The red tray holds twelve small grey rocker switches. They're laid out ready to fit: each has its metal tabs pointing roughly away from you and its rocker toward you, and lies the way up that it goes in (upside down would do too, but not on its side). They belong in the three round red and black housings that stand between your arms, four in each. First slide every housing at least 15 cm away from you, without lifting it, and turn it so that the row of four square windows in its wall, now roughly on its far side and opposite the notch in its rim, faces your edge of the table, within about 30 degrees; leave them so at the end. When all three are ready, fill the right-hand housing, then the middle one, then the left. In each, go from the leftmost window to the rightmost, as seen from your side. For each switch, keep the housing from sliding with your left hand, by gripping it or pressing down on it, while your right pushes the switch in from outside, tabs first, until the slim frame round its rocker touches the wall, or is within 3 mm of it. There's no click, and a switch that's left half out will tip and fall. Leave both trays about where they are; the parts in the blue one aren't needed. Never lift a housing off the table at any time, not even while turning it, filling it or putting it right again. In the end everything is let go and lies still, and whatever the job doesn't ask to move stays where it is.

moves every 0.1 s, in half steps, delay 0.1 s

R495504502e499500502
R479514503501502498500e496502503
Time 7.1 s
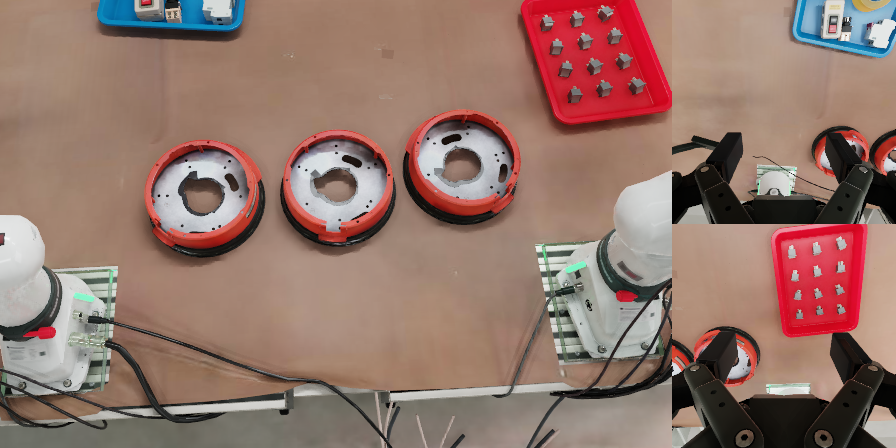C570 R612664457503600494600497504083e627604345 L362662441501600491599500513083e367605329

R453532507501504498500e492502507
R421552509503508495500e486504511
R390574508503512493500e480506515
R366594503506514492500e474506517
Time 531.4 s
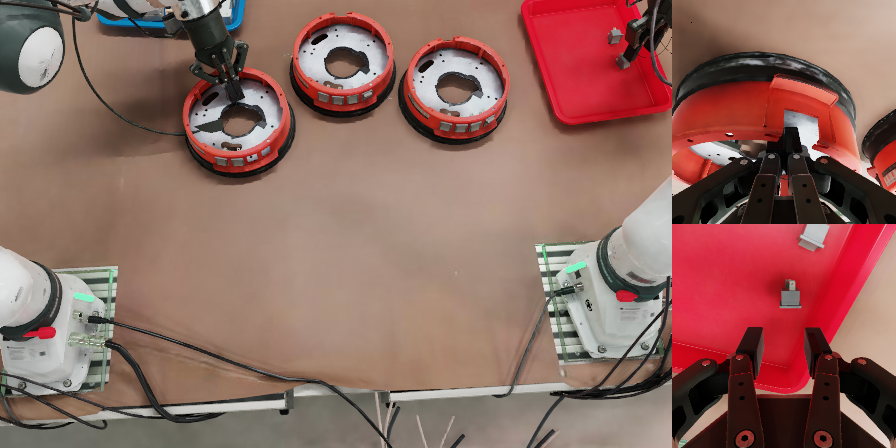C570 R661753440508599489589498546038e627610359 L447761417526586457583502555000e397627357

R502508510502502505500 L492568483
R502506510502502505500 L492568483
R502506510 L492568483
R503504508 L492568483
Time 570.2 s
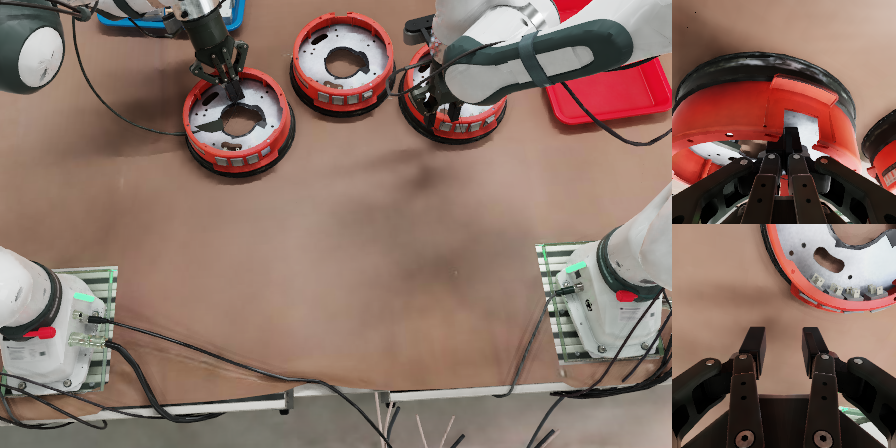C570 R554740394504600493596499528034e623602332 L447761417526586457583502555000e397627357

R591498545505504504500 L491568482
R591498545505504504500 L491568482
R593498546507502503500 L491568482
R591498545507502503500 L491568482
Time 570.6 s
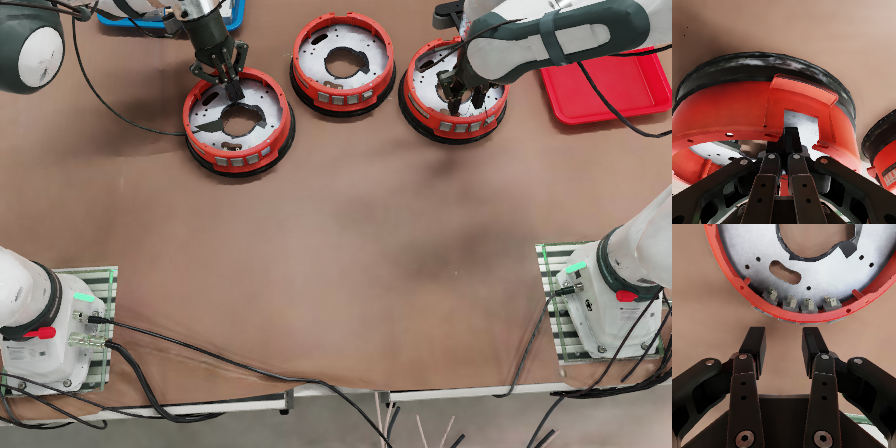C570 R567741402502600490597500525034e626602333 L447761417526586457583502555000e397627357

R591498545508502502500 L491568482
R593498546507502499500 L491568482
R593498546507500499500 L491568482
R593498546507500499500 L491568482
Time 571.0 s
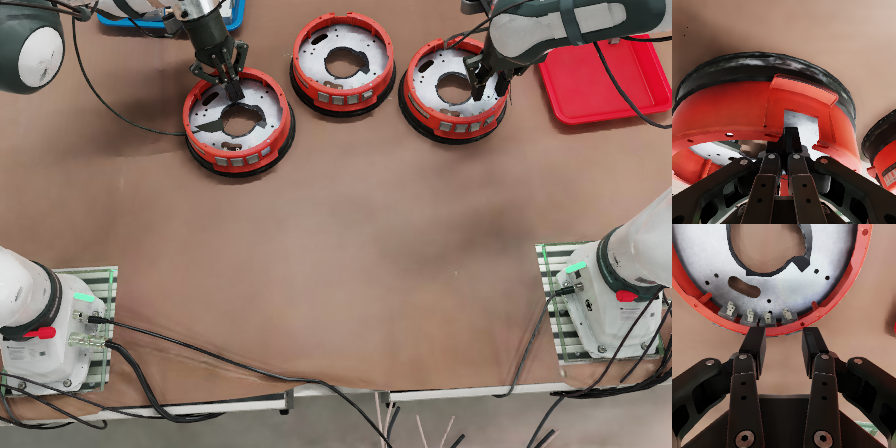C570 R579741410501599490597501522034e628602334 L447761417526586457583502555000e397627357

R595500547507500499500 L491568482
R592500548505500498500 L491568482
R593502550505500498500 L491568482
R592502554506500496500 L491568482
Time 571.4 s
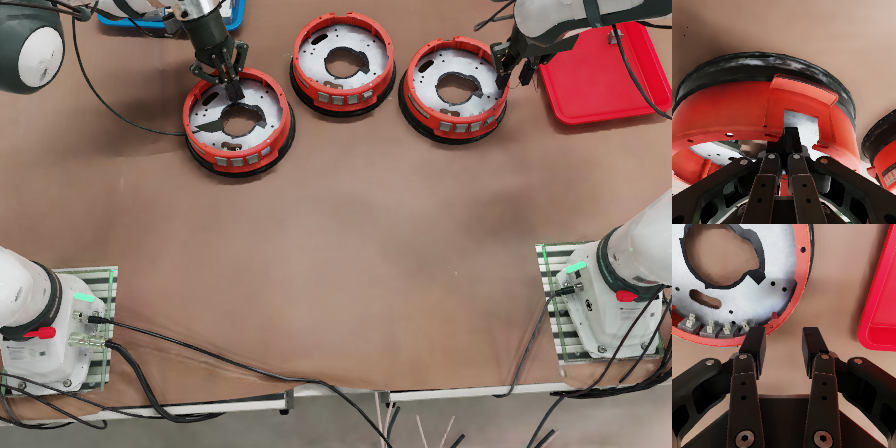C570 R591741415500599490598502521034e630602334 L447761417526586457583502555000e397627357

R591504556504502495500 L491568482
R592508559503502495500 L491568482
R594512559503500495500 L491568482
R592514559502500492500 L491568482
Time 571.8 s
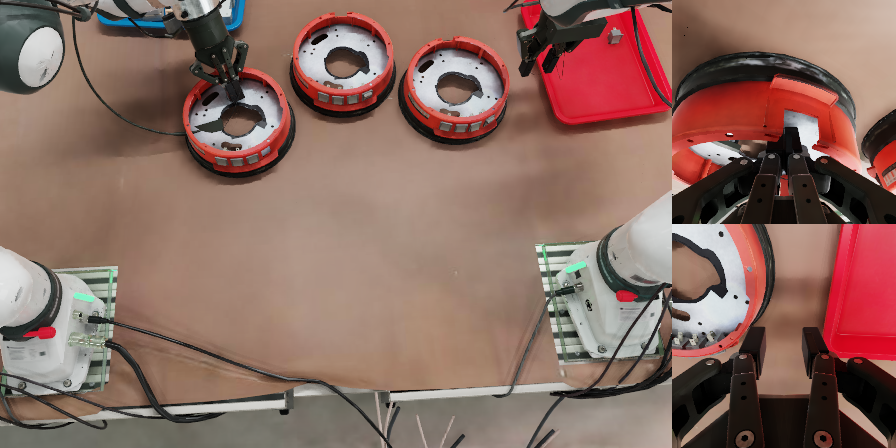C570 R605741424499600491598503519034e630602337 L447761417526586457583502555000e397627357

R592514559500500491500 L491568482
R592512559499502493500 L491568482
R590512558499502493500 L491568482
R591512556498502495500 L491568482
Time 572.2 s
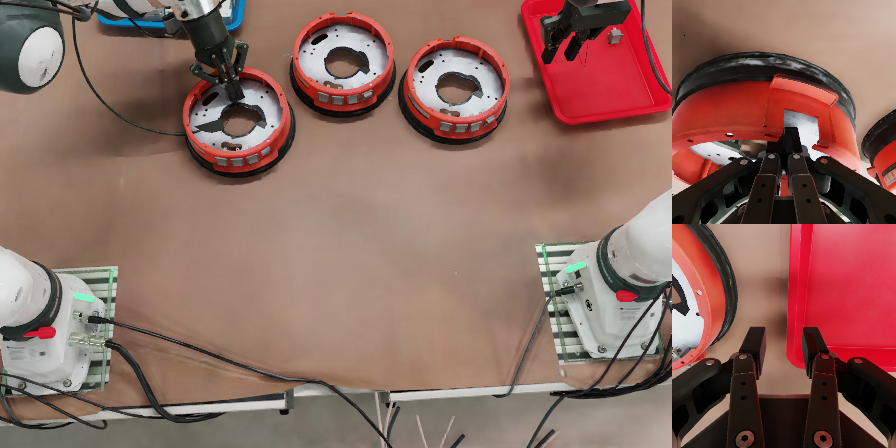C570 R616742431500600491598502518034e629603342 L447761417526586457583502555000e397627357

R589512555 L491568482
R584510553497504496500 L491568482
R583510554 L491568482
R582510556 L491568482
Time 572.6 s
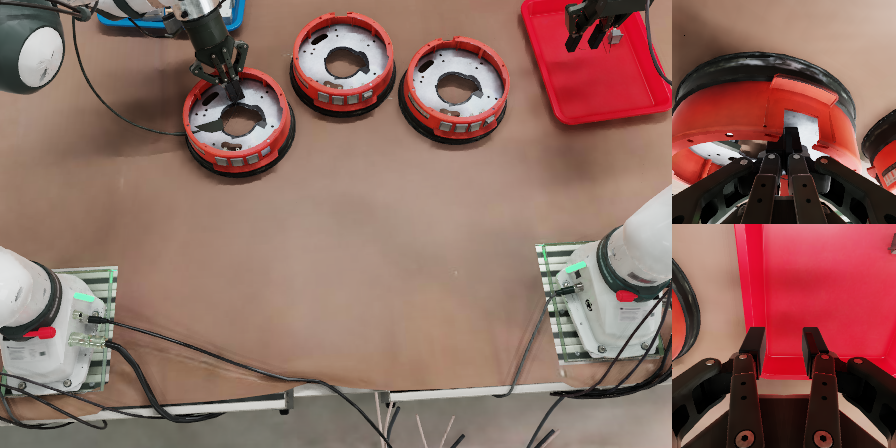C570 R629743439501599490599500516034e628605348 L447761417526586457583502555000e397627357

R580512555496504498500 L491568482
R583512554496504498500 L491568482
R585512555496506498500 L491568482
R584512557496506498500 L491568482
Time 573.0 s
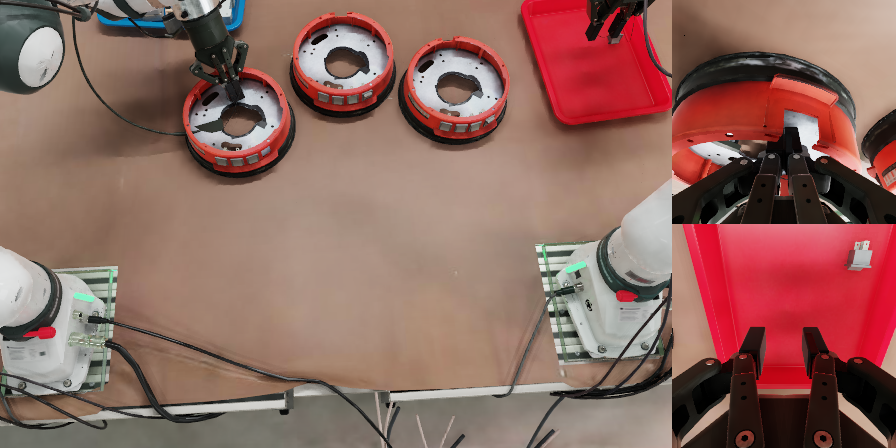C570 R641744446501599489599501515034e627608356 L447761417526586457583502555000e397627357

R584512557496504498500 L491568482
R580512555 L491568482
R560510541497504496500 L491568482
R550518535 L491568482
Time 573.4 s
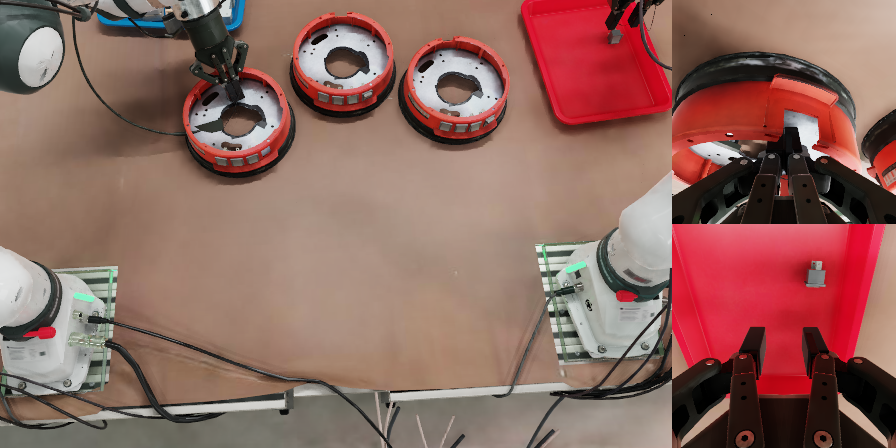C570 R652745454501599488599501513034e627612363 L447761417526586457583502555000e397627357

R538524527 L491568482
R534526522 L491568482
R529522518 L491568482
R521522512 L491568482
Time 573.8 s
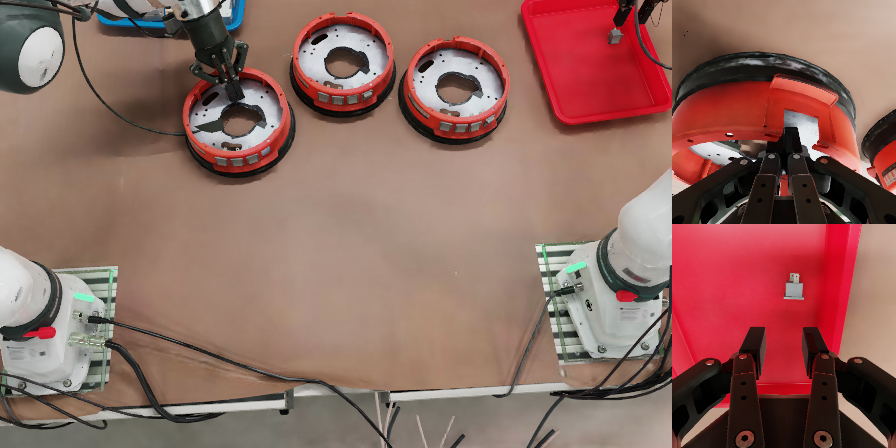C570 R657749457502599486599500512034e626616369 L447761417526586457583502555000e397627357

R514522509 L491568482
R508522506 L491568482
R506522507 L491568482
R506522507 L491568482
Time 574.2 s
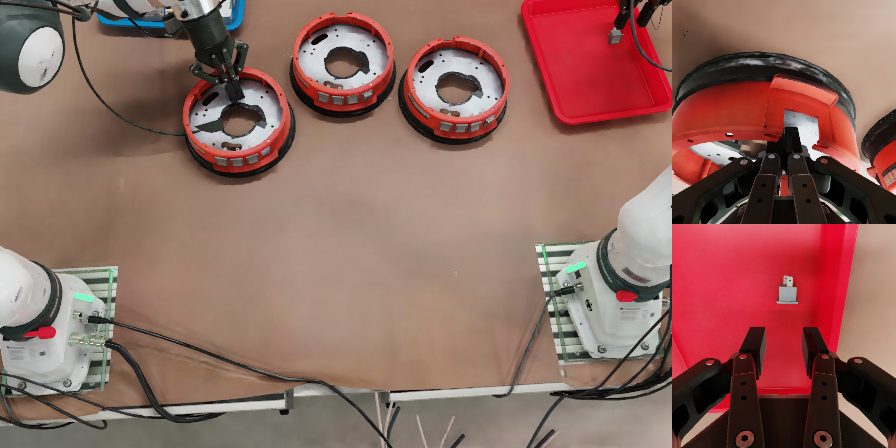C570 R658751457502599485599500512034e626617371 L447761417526586457583502555000e397627357

R507522510 L491568482
R508522511 L491568482
R508516511 L491568482
R508510511 L491568482
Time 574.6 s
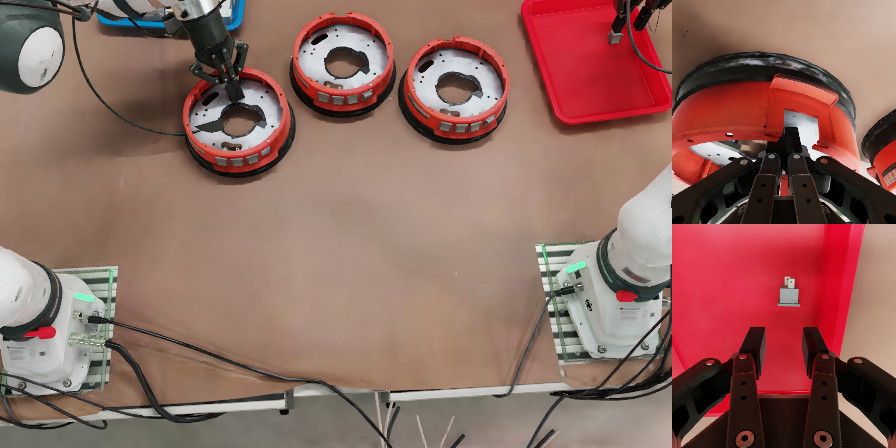C570 R657754457502599485599500512034e626618372 L447761417526586457583502555000e397627357

R508506511 L491568482
R506504511 L491568482
R505504509 L491568482
R503504504 L491568482
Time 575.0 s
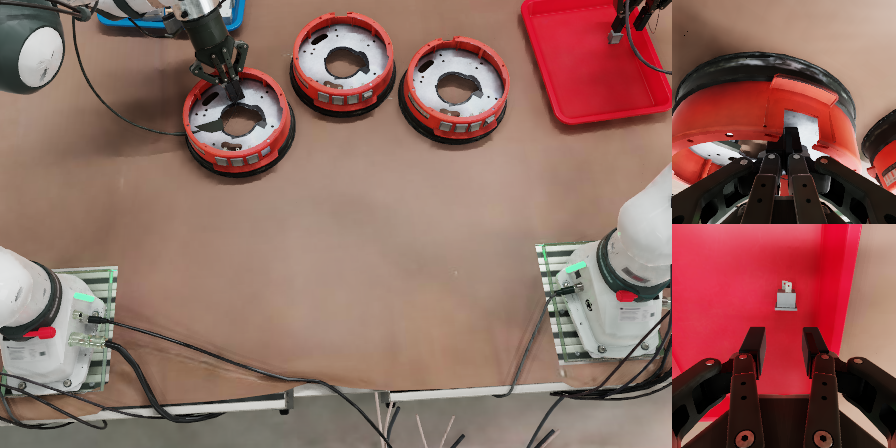C570 R658754458502599486599500512034e626618373 L447761417526586457583502555000e397627357

L491568482
L491568482
L491568482
L491568482
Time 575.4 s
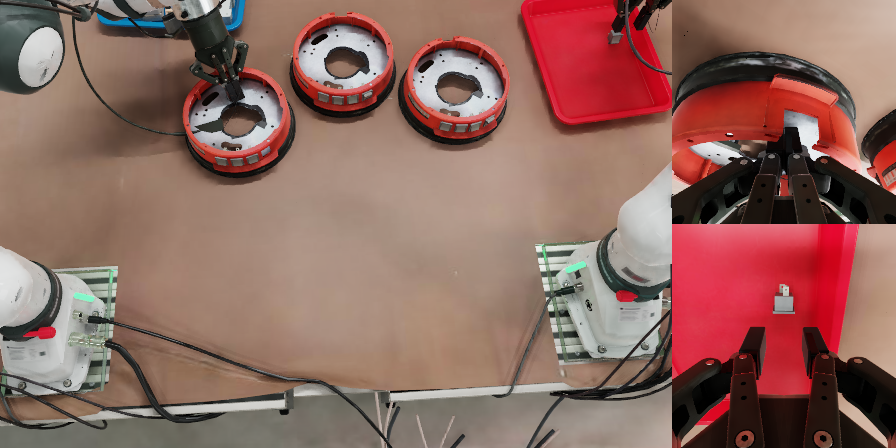C570 R658755458502599487599500512034e626619374 L447761417526586457583502555000e397627357

L491568482
R499514497 L491568482
R499528497 L491568482
R500540496 L491568482
R503544495 L491568482
R503538495 L491568482
R502530496 L491568482
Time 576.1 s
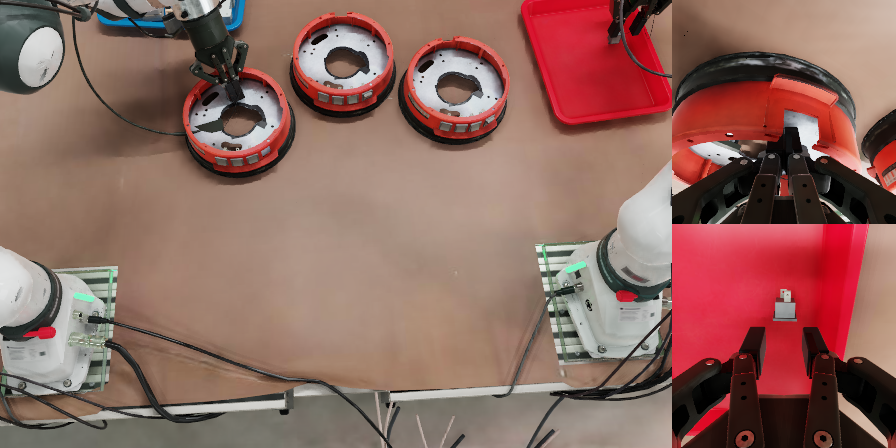C570 R658760458502599487599500512034e625621376 L447761417526586457583502555000e397627357

R499522497 L491568482
R499518497 L491568482
R498516499 L491568482
R501514498 L491568482
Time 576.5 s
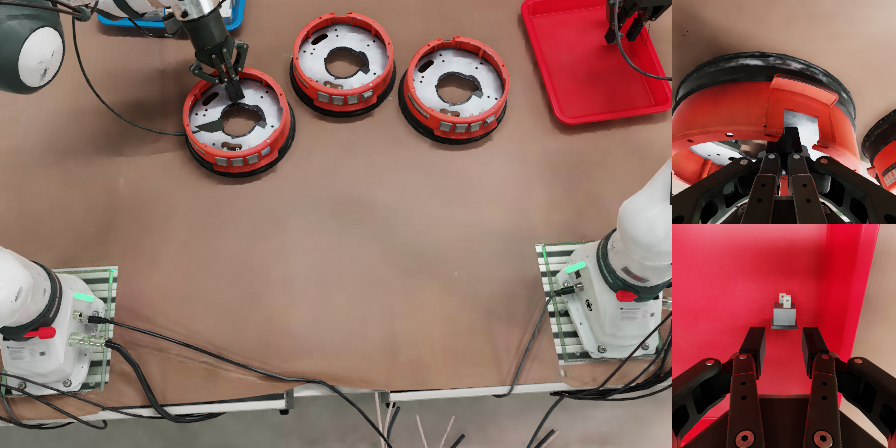C570 R658764458502599487599499512034e625623378 L447761417526586457583502555000e397627357

R501514498 L491568482
R501514498 L491568482
R500510500 L491568482
R498506499 L491568482
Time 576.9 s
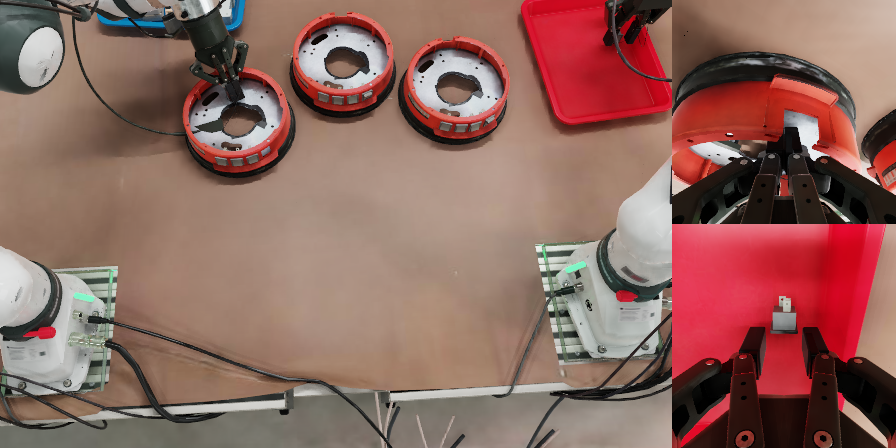C570 R659766458502599487599499512034e625623379 L447761417526586457583502555000e397627357

L491568482
L491568482
L491568482
L491568482
L491568482
L491568482
R500500500499500502466 L491568482
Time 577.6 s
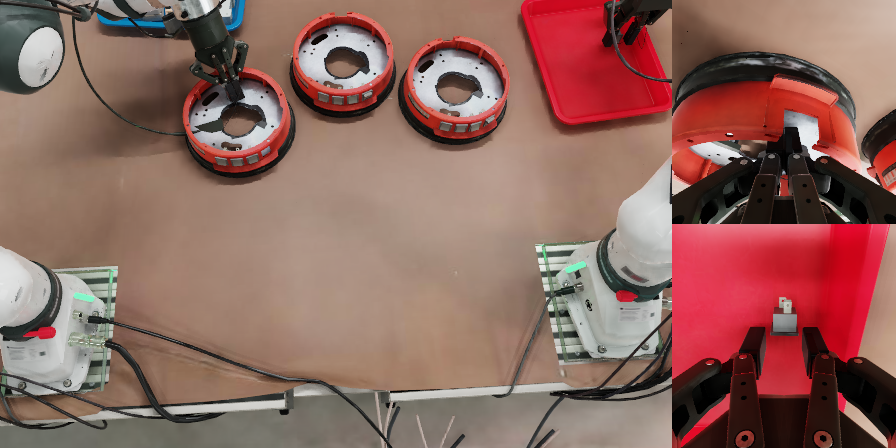C570 R658766458502599487599499512034e625624379 L447761417526586457583502555000e397627357

R500500500499500502466 L491568482
R500500500500500500467 L491568482
R501500498500500500476 L491568482
R501500498500500500476 L491568482
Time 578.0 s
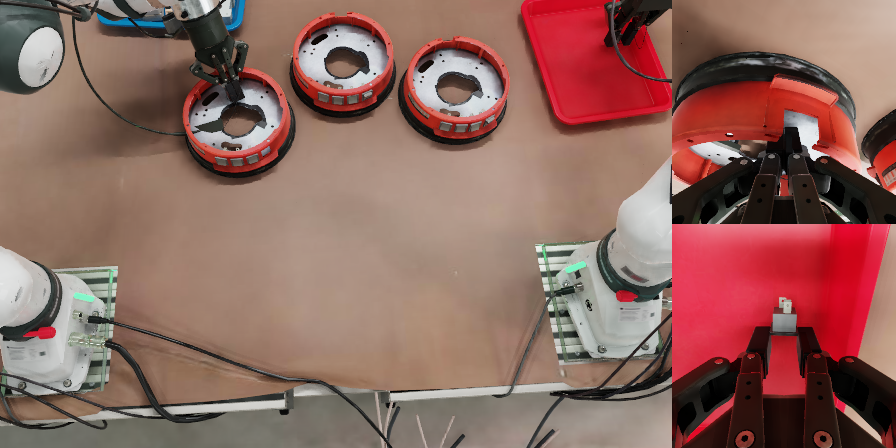C570 R658766458502599487599500512024e625623378 L447761417526586457583502555000e397627357

R501500498500500500476 L491568482
L491568482
L491568482
L491568482
L491568482
L491568482
L491568482
R501484498 L491568482
R501468498 L491568482
R501446498 L491568482
R501424498 L491568482
R498402495 L491568482
R496386489 L491568482
R478390476 L491568482
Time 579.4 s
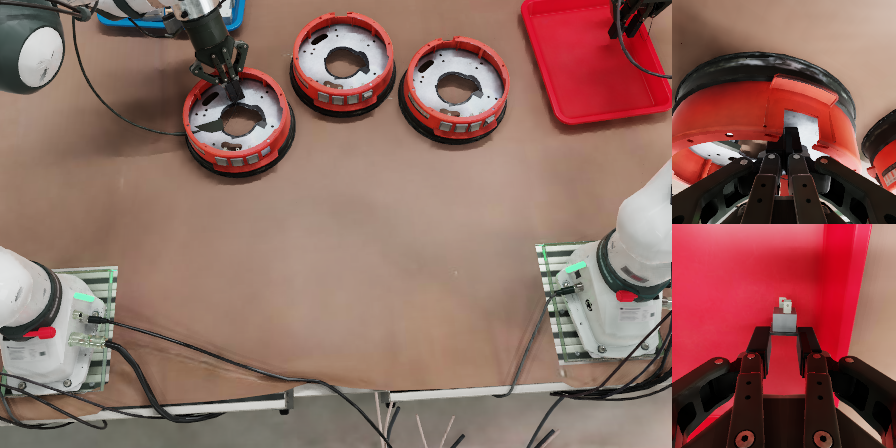C570 R658758459500599489599502512024e626620374 L447761417526586457583502555000e397627357

R461400466495496496490 L491568482
R439430451496496494490 L491568482
R423456437496494494490 L491568482
R419476429498494495490 L491568482
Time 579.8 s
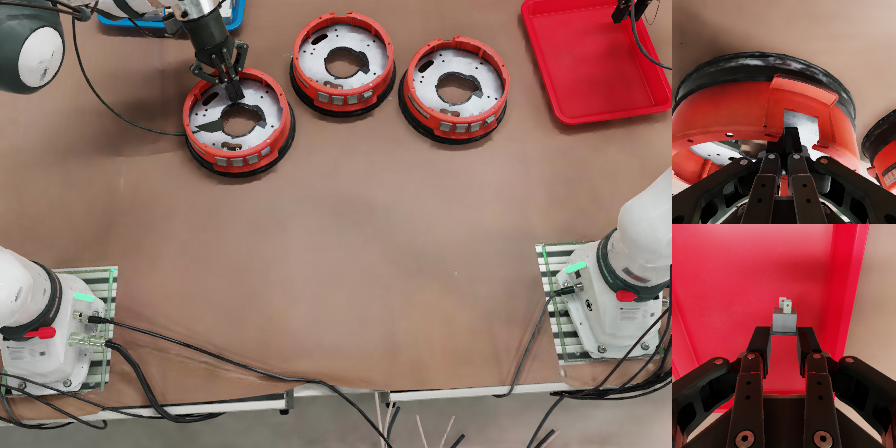C570 R651747457500599489599502515024e626614367 L447761417526586457583502555000e397627357

R418484426498494495490 L491568482
R420484431501494494490 L491568482
R421484437503494495490 L491568482
R419484438504494495490 L491568482
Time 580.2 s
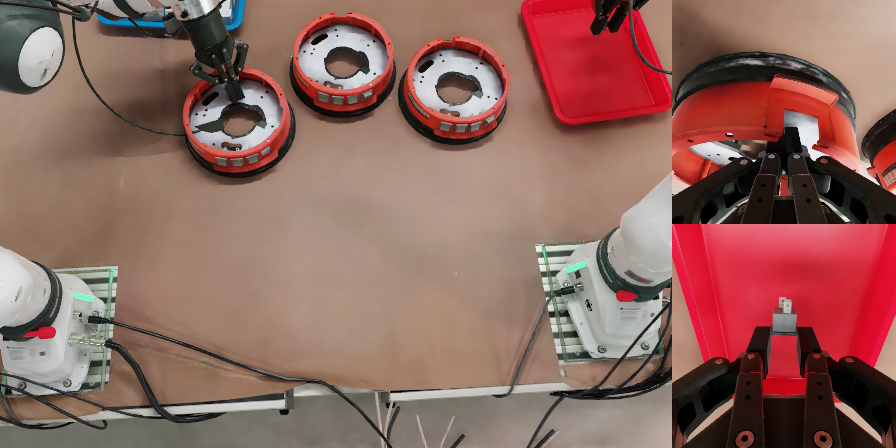C570 R638747449500599487598502518024e625610360 L447761417526586457583502555000e397627357

R418482439504492495490 L491568482
R422482441504492495490 L491568482
R422482441504492495490 L491568482
R422484441504494495490 L491568482
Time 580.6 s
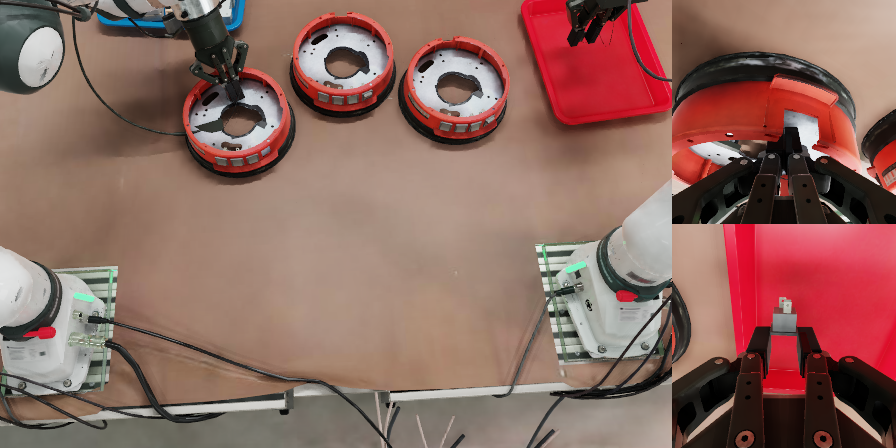C570 R625746442501599488597502523024e625607353 L447761417526586457583502555000e397627357

R423484442504494495490 L491568482
R423486444506494496490 L491568482
R423484444506494496490 L491568482
R424484445506494496490 L491568482
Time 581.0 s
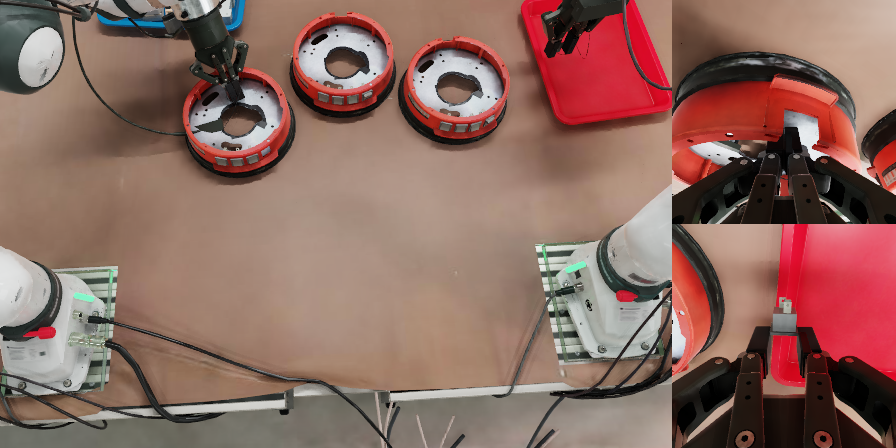C570 R612746435501599489596502527024e625605348 L447761417526586457583502555000e397627357

R423484444506492496490 L491568482
R423484444506492496490 L491568482
R426486445506492496490 L491568482
R425486447506494496490 L491568482
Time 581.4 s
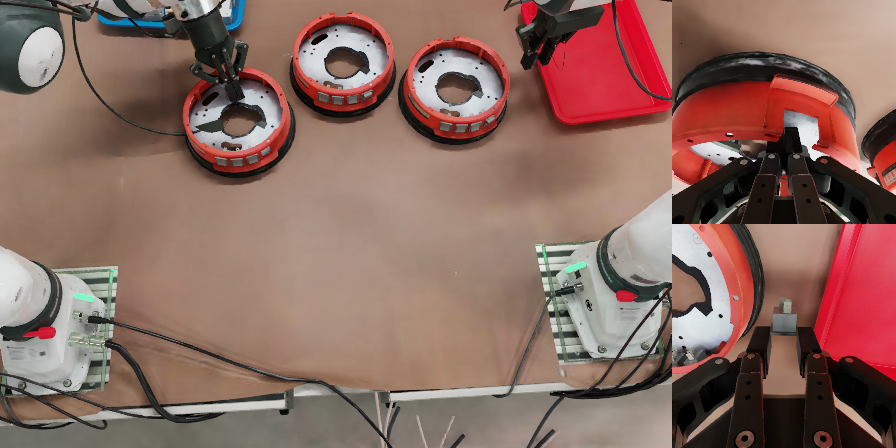C570 R599746427501599490595502531024e625604344 L447761417526586457583502555000e397627357

R425486447506494496490 L491568482
R427486448506494496490 L491568482
R427486448506494496490 L491568482
R424486449506494496490 L491568482
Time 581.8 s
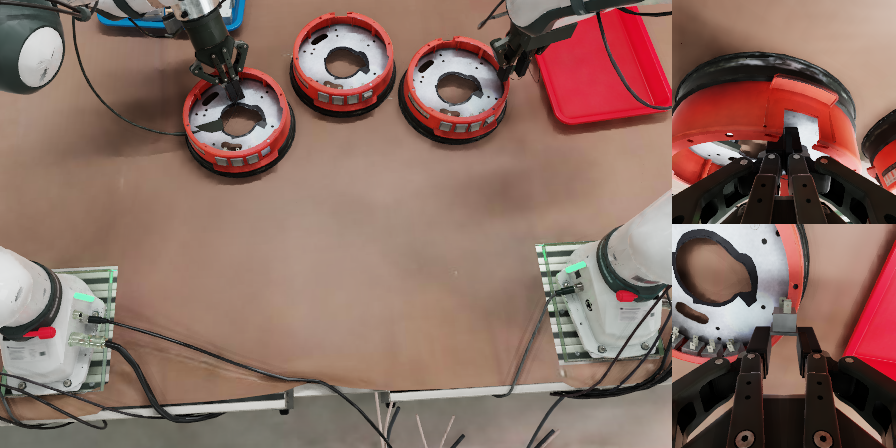C570 R586746420501600490594502535024e624603341 L447761417526586457583502555000e397627357

R426486450506494496490 L491568482
R424486449506494496490 L491568482
R424488451507494499490 L491568482
R425488452507494499490 L491568482
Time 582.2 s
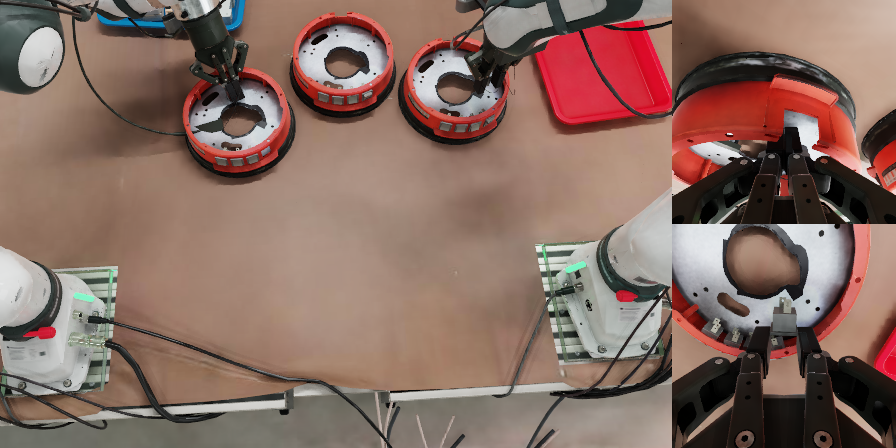C570 R573745413502600491592501539024e622603339 L447761417526586457583502555000e397627357

R424488451507494499490 L491568482
R423488448505494498490 L491568482
R422488450504494500490 L491568482
R421488452504496500490 L491568482
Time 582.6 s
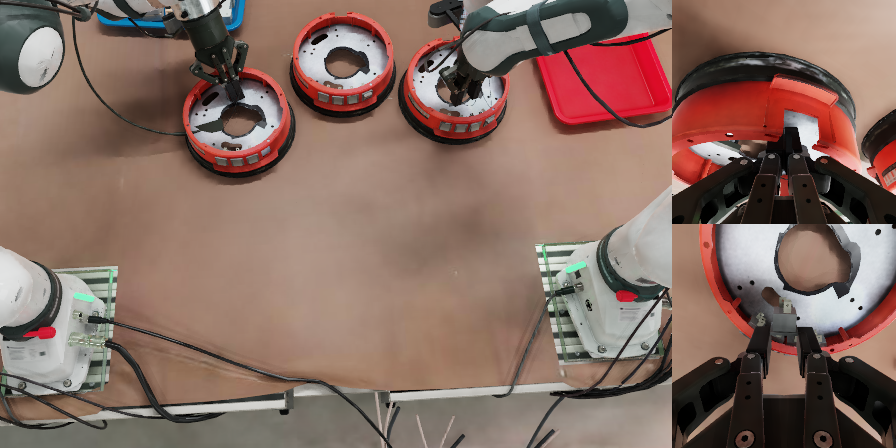C570 R560745405503600493589501545024e619603338 L447761417526586457583502555000e397627357

R417490455504496500490 L491568482
R416490458504496500490 L491568482
R411492458503496499490 L491568482
R409496459503496499490 L491568482
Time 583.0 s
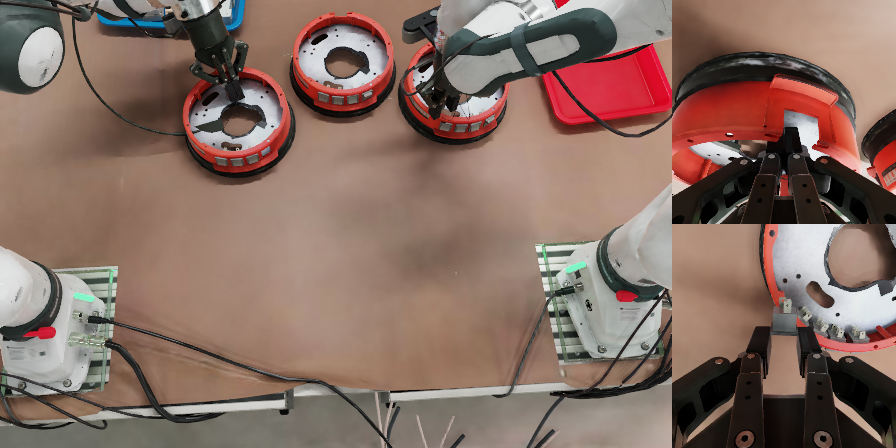C570 R550744398502600495588501548024e617603337 L447761417526586457583502555000e397627357

R408500461503496499490 L491568482
R406504460 L491568482
R404504459501498498490 L491568482
R404506459501496498490 L491568482
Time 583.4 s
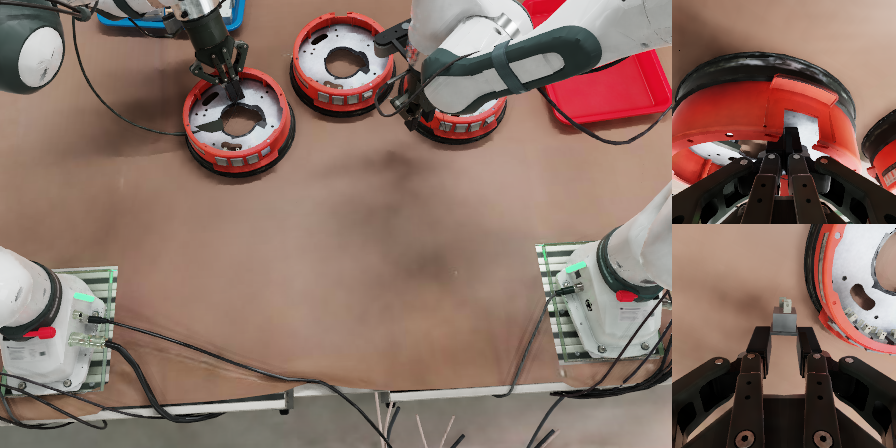C570 R537743391502600497586500552024e614604336 L447761417526586457583502555000e397627357

R404504459501496498490 L491568482
R404504459501496498490 L491568482
R406504460501496498490 L491568482
R407504458 L491568482
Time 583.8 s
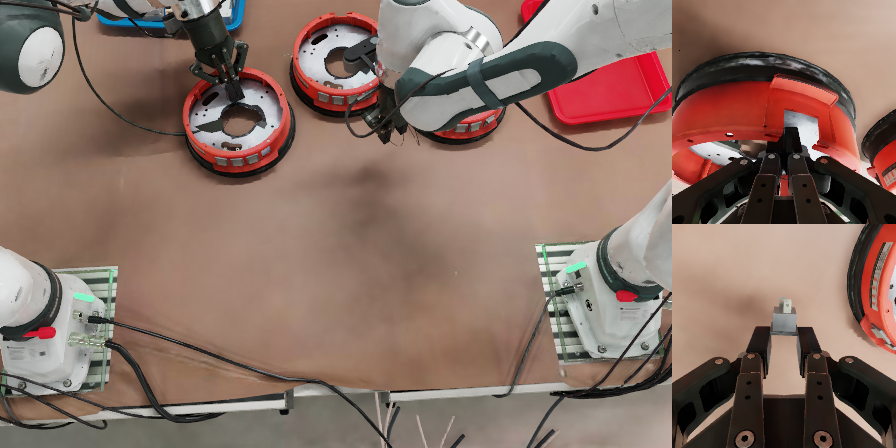C570 R524743385500600497583501556024e608606338 L447761417526586457583502555000e397627357

R407504458502496496490 L491568482
R409504459 L491568482
R409504459503496495490 L491568482
R409502464503494495490 L491568482
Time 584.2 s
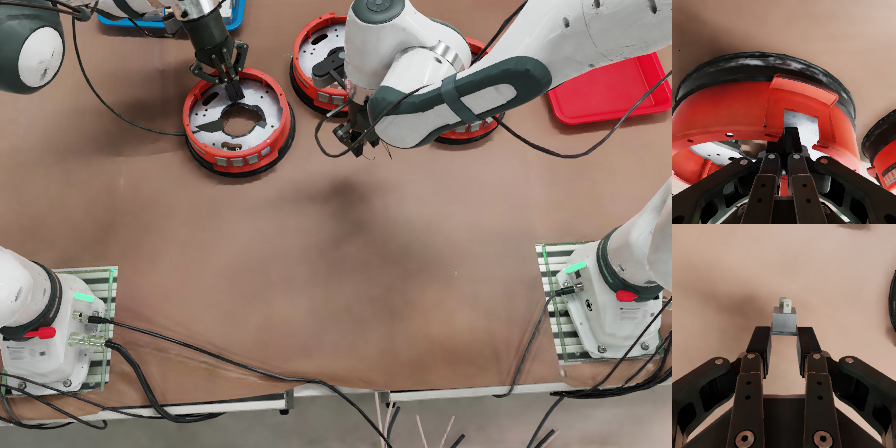C570 R511743377499600497581503558024e602608339 L447761417526586457583502555000e397627357

R410502466503494495490 L491568482
R407502476505494494490 L491568482
R406502484505494494490 L491568482
R405502491506494492490 L491568482
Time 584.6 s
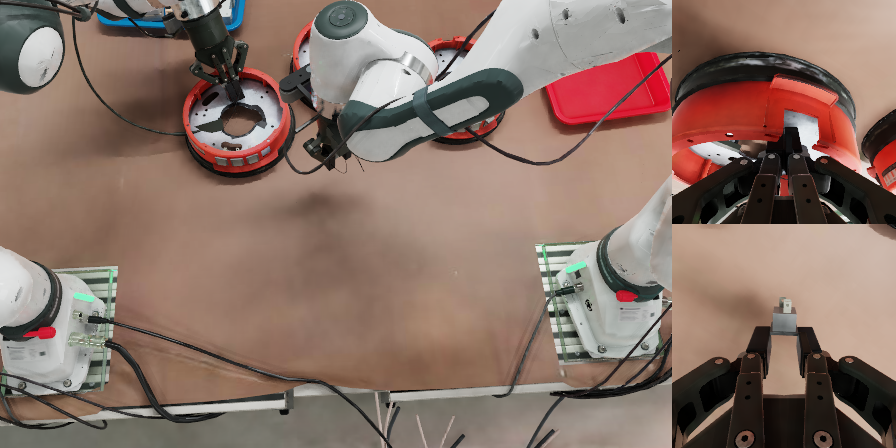C570 R496742371498600496578504562024e594612340 L447761417526586457583502555000e397627357

R403502499506494492490 L491568482
R400502506508496493490 L491568482
R409528510507496494490 L491568482
R421556514507498494490 L491568482
